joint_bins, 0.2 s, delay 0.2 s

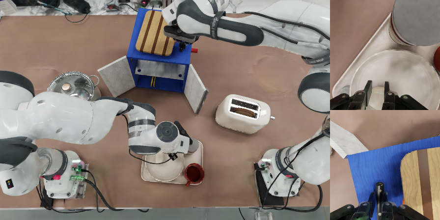R joints 34 22 11 -82 -4 104 -113, 491 -58 312, 0 0 -100, 33 95 0, 13. L joints -70 15 -14 -134 7 150 -32, 60 16 77, 0 0 -100, -82 -57 0, 22. Camera -89 23 1036, 35 0 -94, -1 -100 0

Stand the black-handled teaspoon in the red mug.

128 128 128 130 128 126 128 0 128 128 128 128 128 128 128 63
